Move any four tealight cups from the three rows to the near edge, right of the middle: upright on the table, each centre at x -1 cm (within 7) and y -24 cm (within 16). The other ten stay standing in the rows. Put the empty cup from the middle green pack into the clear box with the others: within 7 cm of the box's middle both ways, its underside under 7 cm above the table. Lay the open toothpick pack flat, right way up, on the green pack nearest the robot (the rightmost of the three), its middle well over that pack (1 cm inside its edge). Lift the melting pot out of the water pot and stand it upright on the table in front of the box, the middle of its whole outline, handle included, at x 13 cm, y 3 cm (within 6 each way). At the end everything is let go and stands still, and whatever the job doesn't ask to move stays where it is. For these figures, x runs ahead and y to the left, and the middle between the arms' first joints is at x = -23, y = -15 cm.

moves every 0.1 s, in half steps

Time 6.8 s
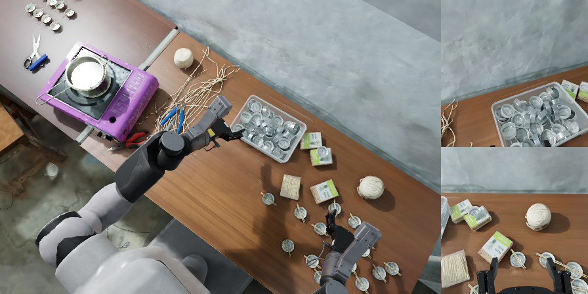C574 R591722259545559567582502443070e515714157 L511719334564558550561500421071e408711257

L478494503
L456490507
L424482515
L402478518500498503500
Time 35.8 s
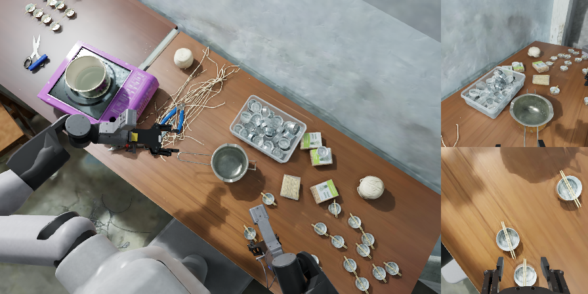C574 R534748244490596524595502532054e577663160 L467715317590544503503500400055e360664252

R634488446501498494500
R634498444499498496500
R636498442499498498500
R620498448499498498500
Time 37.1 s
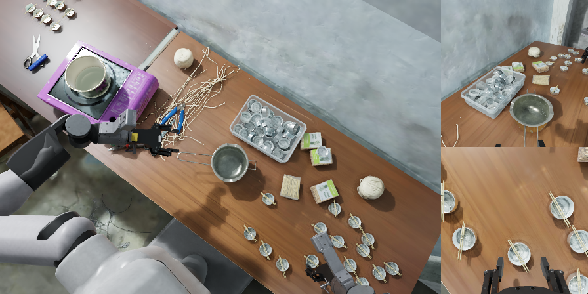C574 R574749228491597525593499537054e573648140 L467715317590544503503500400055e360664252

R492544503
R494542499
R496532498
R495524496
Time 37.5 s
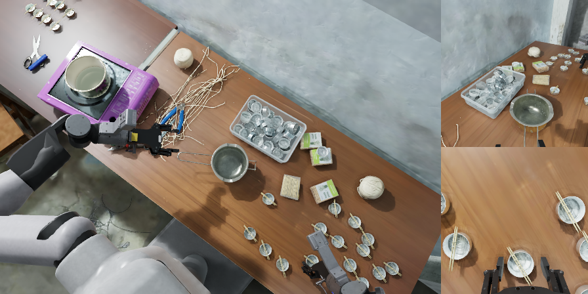C574 R573755228491597524593499537054e575650143 L467715317590544503503500400055e360664252

R498514497498500501476
R498506497498500501476
R497502500500500500485
R496502498500500500494
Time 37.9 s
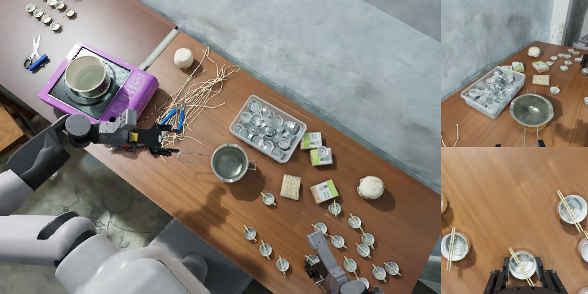C574 R573756228491597524593499537037e575651143 L467715317590544503503500400055e360664252

R496480498498500501494
R496458498498500501494
R503446505502500499504
R506448505
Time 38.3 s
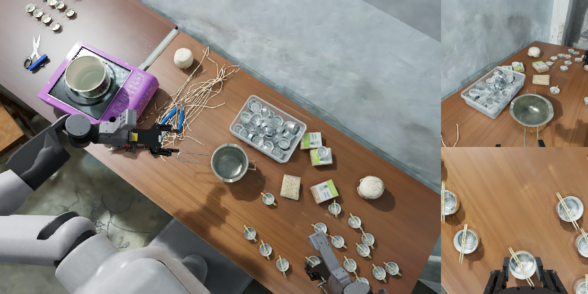C574 R572749228489597523593501537037e574649141 L467715317590544503503500400055e360664252

R505470504
R505488504
hold
hold
R483498510
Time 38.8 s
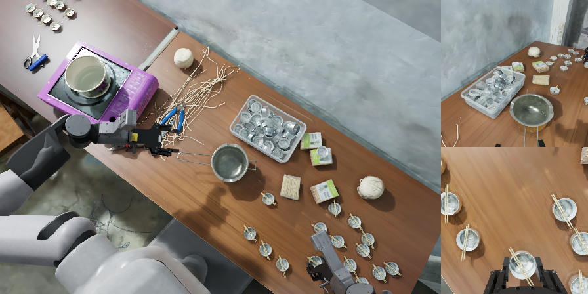C574 R572747228490597523593500537036e574648141 L467715317590544503503500400055e360664252

R465498520502502499500
R434498535501504502500
R414500542500506500500
R397498552500504500500
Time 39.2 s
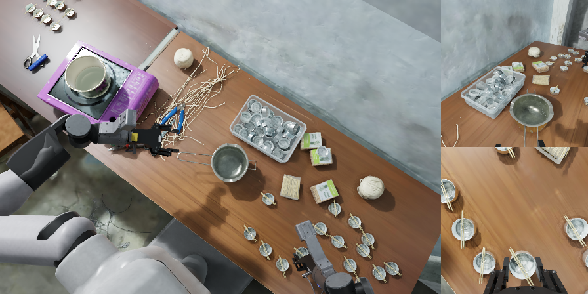C574 R560746236493597524595499531036e576652147 L467715317590544503503500400055e360664252

R386500554500504503500
R385500555500502503500
R385500555501504502500
R383498556501504502500
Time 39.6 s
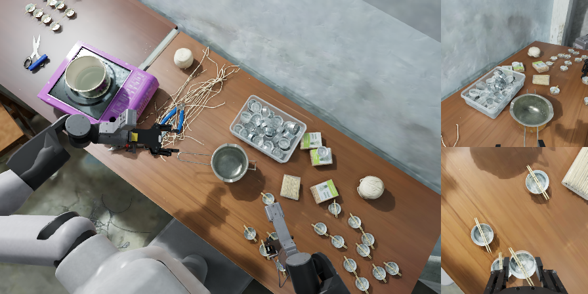C574 R539746247494597525597499526036e578662162 L467715317590544503503500400055e360664252

R382500555500504503500
R383500556500504503500
R387500559501504502500e479530618
R408514546e479518601
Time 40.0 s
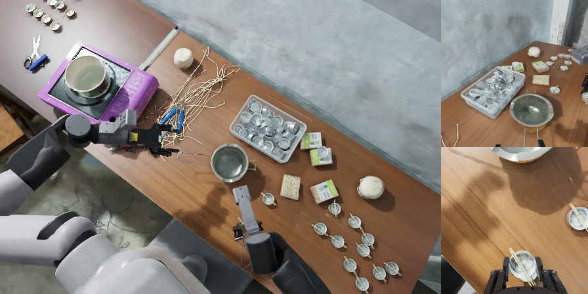C574 R517746258494597525598500521036e574672182 L467715317590544503503500400055e360664252

R434528535502502499500
R466542517
R484552502
R497542495
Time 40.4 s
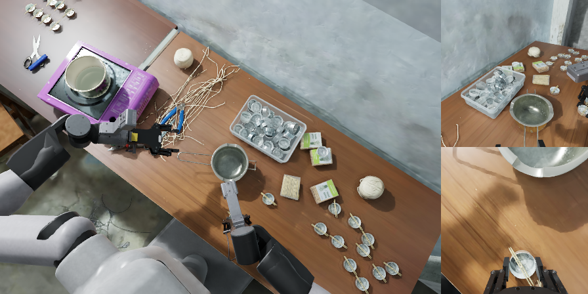C574 R511754262495596526598499520036e571676190 L467715317590544503503500400055e360664252

R497530495e498502504
R497514500498500501518e500494507
R503504500500500500518
R502502499500500500513
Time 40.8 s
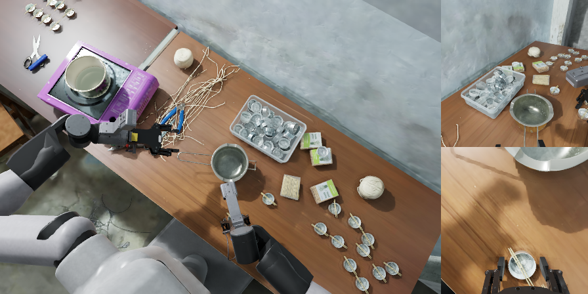C574 R510757261494597525598500520052e571676191 L467715317590544503503500400055e360664252

hold
hold
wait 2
R507474503
R512450506
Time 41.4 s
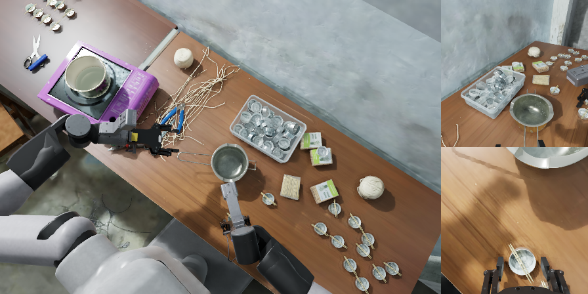C574 R511754261494597524598501520054e572675190 L467715317590544503503500400055e360664252

R552444532507512500500
R586452549512522499500
R614472556512530499506
R622488560513532501506
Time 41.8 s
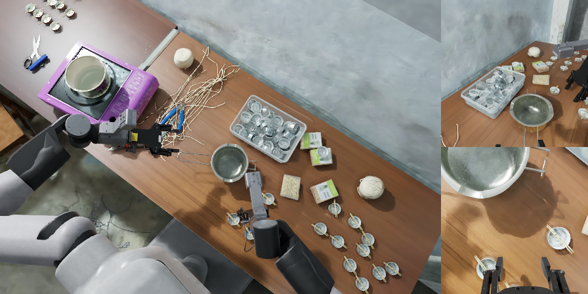C574 R527747270498595531600501505057e575670186 L467715317590544503503500400055e360664252

R629494560513532498507
R628494559513532498500
R612494553512528499505
R599496545509524499500
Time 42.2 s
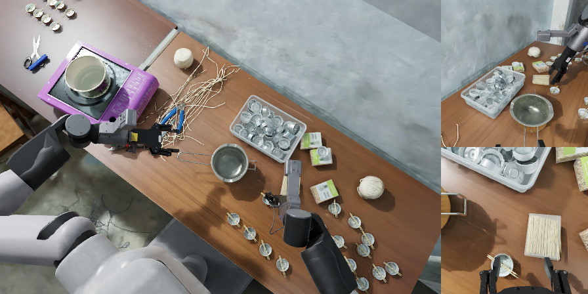C574 R551746281505592539599501485064e576668182 L467715317590544503503500400055e360664252

R572496535506518498500e496512501
R550496526506512498500e494514502
R517502510
R504502502
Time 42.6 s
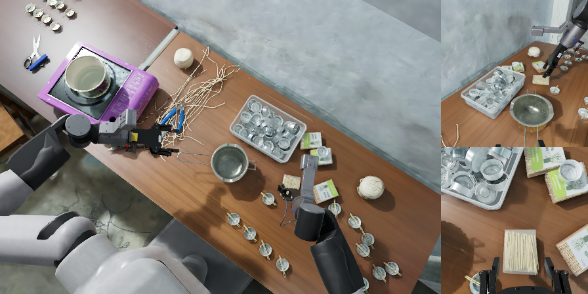C574 R559745285509591541598500478065e575670183 L467715317590544503503500400055e360664252

hold
hold
R502520513
R503538525
R499548516
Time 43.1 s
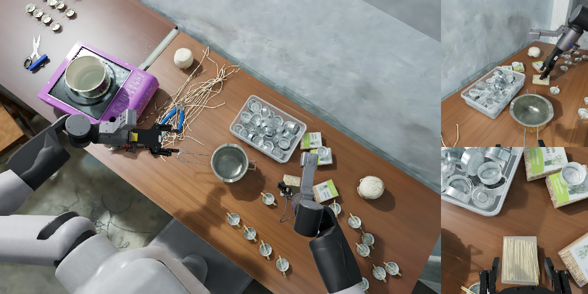C574 R560750289509590542597500478065e574671185 L467715317590544503503500400055e360664252

R496548505
R497538500
R496528498
R499514498497500500476
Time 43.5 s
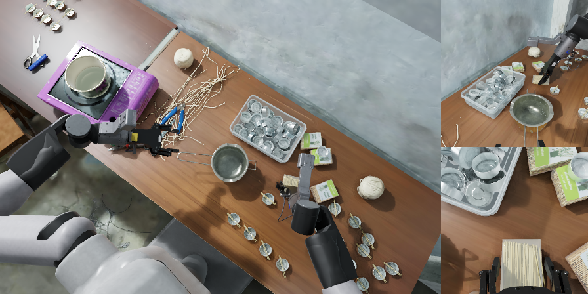C574 R560756289509590541597500478061e573674186 L467715317590544503503500400055e360664252

R498506497497500500476
R497502500500498500485
R497500500500498500491
R499476498500500500491
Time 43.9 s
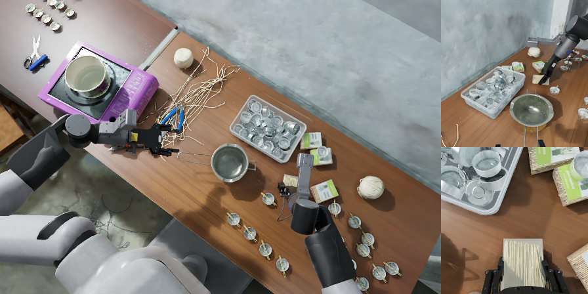C574 R560756289509591541598500478051e573673187 L467715317590544503503500400055e360664252

R499454498500500500491
R503442505
R503444505e504494492
R502466503e501500494
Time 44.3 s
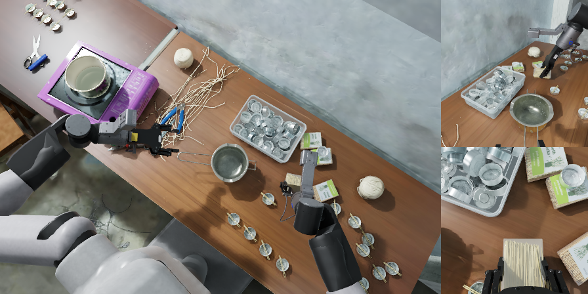C574 R560746289510591541598500478051e574671185 L467715317590544503503500400055e360664252

R498488504
hold
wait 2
R524500495
R546500492
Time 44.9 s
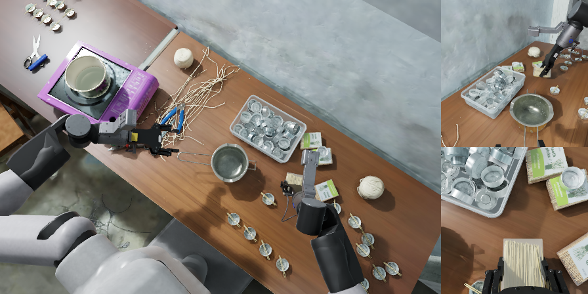C574 R562746288508591541598501479051e575671184 L467715317590544503503500400055e360664252

R587496487
R606494486
R613496483
R603500483
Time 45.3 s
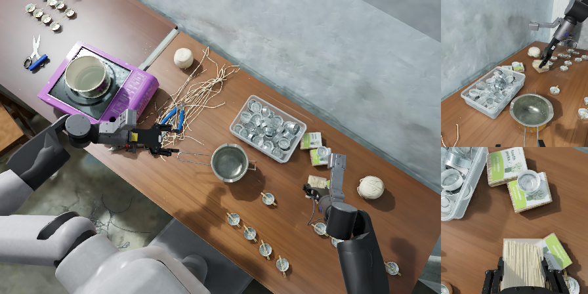C574 R581746286508591542598501479051e577667180 L467715317590544503503500400055e360664252

R568510488
R540520494
R513522498
R504520499
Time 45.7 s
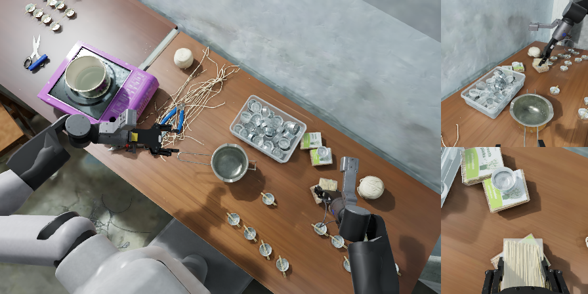C574 R588749284509591541598500478051e577666180 L467715317590544503503500400055e360664252

R498514501500500500517
R498506501500500500517
R498502501500500500512
hold
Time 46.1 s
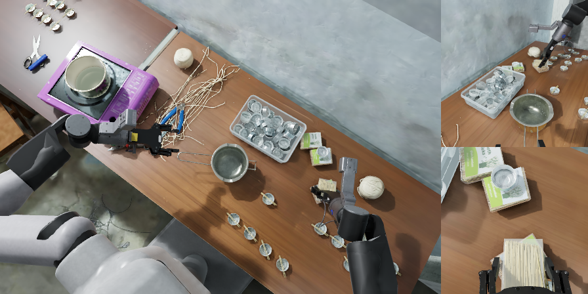C574 R588750284509591541598500478066e577666180 L467715317590544503503500400055e360664252

hold
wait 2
R501480504
R500460510
R501448543506496498500
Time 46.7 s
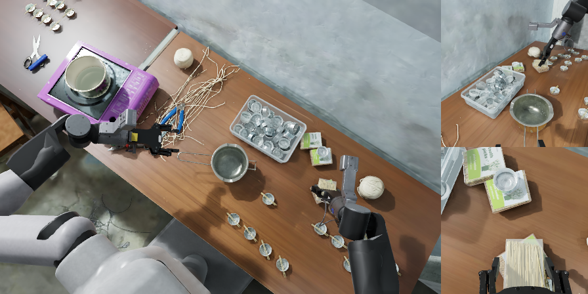C574 R588746286509591541598500478066e577665182 L467715317590544503503500400055e360664252

R503448569513494498500
R502464592518494497493
R503478604517494496493
R497490593515492497492
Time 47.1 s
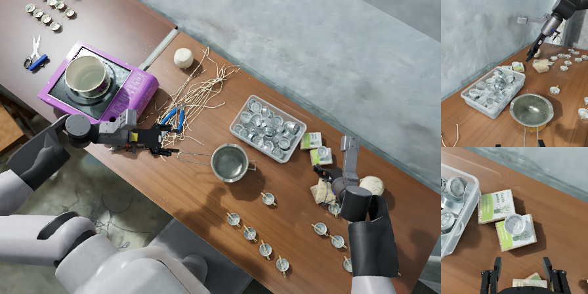C574 R588741304508585551599501483059e575665192 L467715317590544503503500400055e360664252

R498492580513494498495
R502494555508496497500
R500492542506496498500
R502494523
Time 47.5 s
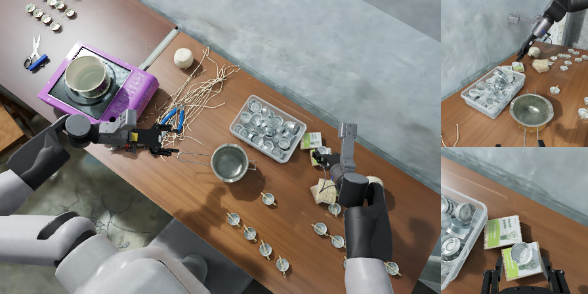C574 R587740314507582557599501486056e572665199 L467715317590544503503500400055e360664252

R503496508
R501496502
R501496502
R501496502
R501496502
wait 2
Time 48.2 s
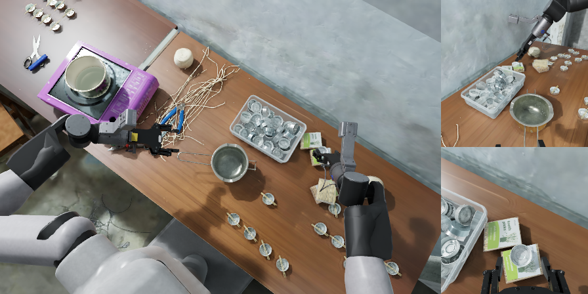C574 R588740315508582557599500486056e572665201 L467715317590544503503500400055e360664252

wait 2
R502516513
R504532527
R501544519
R499548506
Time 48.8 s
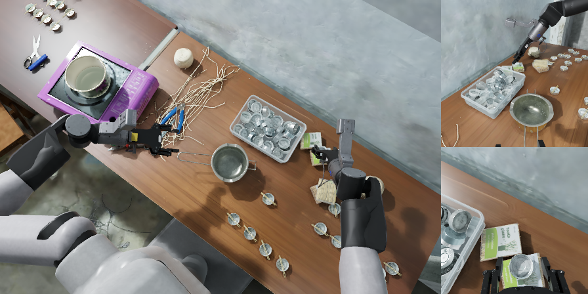C574 R589745319508581558599500487056e569666205 L467715317590544503503500400055e360664252

R499538498
R498528497
R499516498498502501475
R498510497498502501475
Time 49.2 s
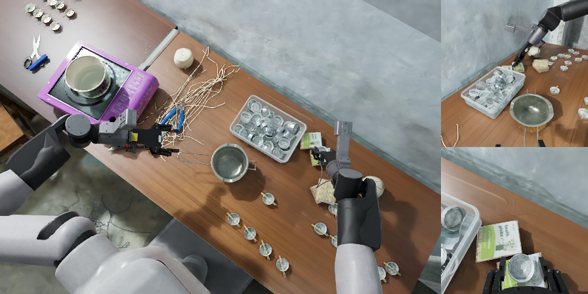C574 R589749319508582557599500486041e568668207 L467715317590544503503500400055e360664252

R498506497498500501484
R498504497498500501495
R499488498500500500495
R499470498500500500495
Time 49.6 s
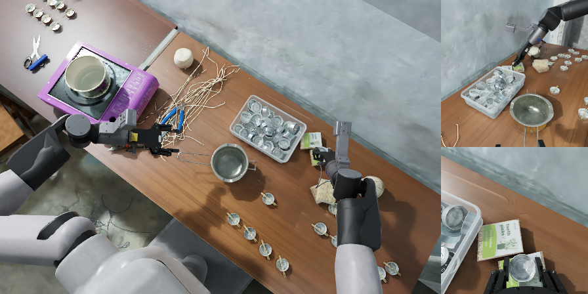C574 R588748319508582556599500486036e568667206 L467715317590544503503500400055e360664252

R502452499500500500505
R504444502
R502452503
R502460503e506496491
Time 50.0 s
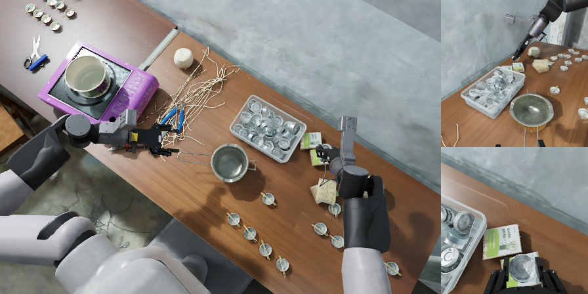C574 R588739319508582556599499486036e570664204 L467715317590544503503500400055e360664252

R501478502e503502493
R498494501
R498504497
hold
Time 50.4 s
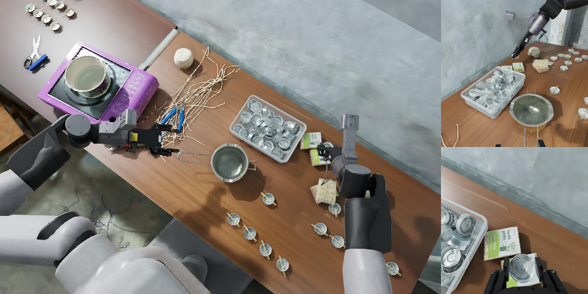C574 R588737319508582557599500486036e570664204 L467715317590544503503500400055e360664252

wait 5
R478498503
R454498508500498500500
R417498518503492500500
R396498523503492500500
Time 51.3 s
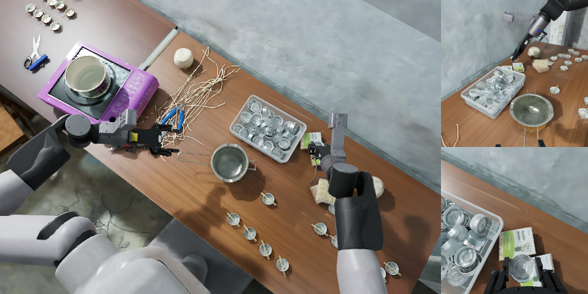C574 R578736321508582557599499487036e570667204 L467715317590544503503500400055e360664252

R380498524501490502500
R377498524502490503500
R375496525504490502500e468540520
R375498525503490500500e463542524
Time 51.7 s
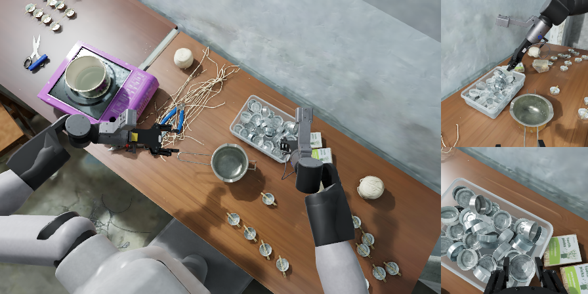C574 R555736326505581559600499493036e565672208 L467715317590544503503500400055e360664252

R379504523502492503500
R387506521502492503500
R424520515501494502500
R455532510
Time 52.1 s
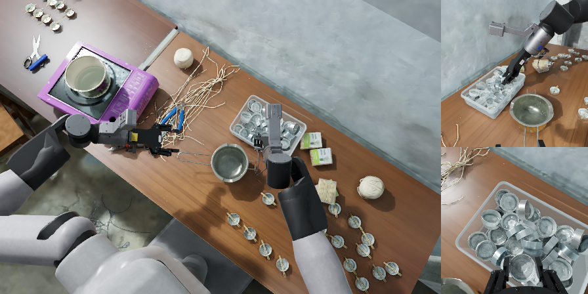C574 R537738329501580560600500498036e559677212 L467715317590544503503500400055e360664252

R487526502
R494510499
hold
hold
R498506501
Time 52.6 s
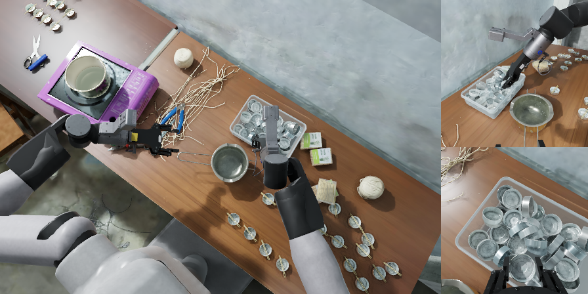C574 R536740329501580560600500498036e557678213 L467715317590544503503500400055e360664252

R498512501
R498512501
R498512501
R498514501
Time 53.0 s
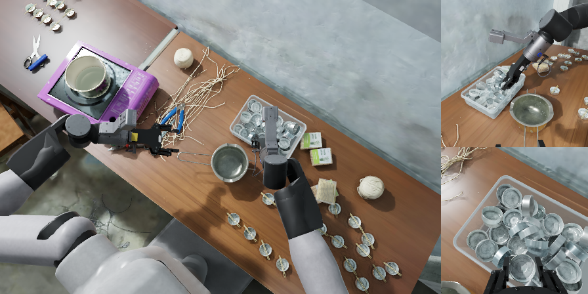C574 R536742329501580560600500498036e557679213 L467715317590544503503500400055e360664252

R499512498
R499512498
R500514500
R500514500
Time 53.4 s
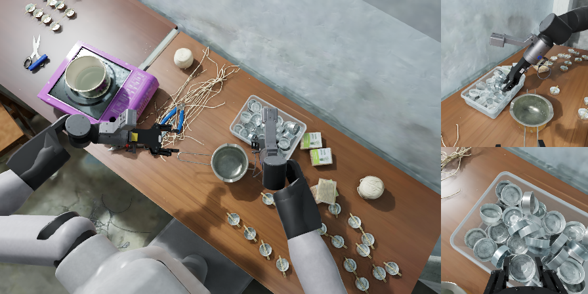C574 R536744329501580560600500498036e557679213 L467715317590544503503500400055e360664252

R498506501500498500515
R500500500500500500515
R500500500500500500510
hold
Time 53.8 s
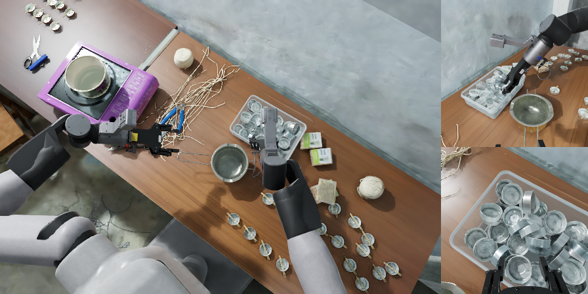C574 R535745329501580560600501498049e557679213 L467715317590544503503500400055e360664252

hold
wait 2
R502472496
R504446492
R520426466504504499500
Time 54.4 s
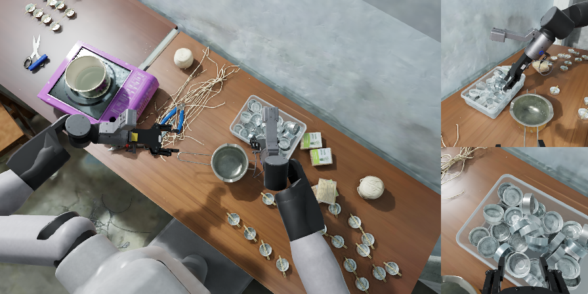C574 R536738327501580560600501498050e559679210 L467715317590544503503500400055e360664252

R532422438507508500500
R545440404507510500507
R549456386509510499507
R549470389507510500507
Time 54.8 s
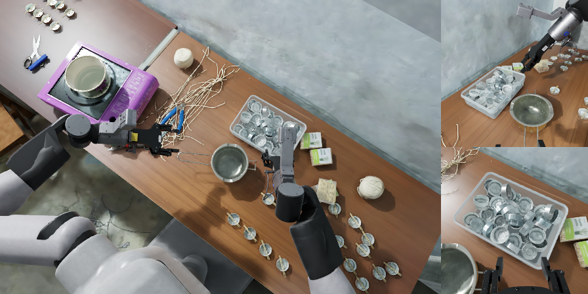C574 R545726308506577564600500491056e568679192 L467715317590544503503500400055e360664252

R542474401507510500500
R532480428504508499500e511504419
R523488447e504504440
R510494473
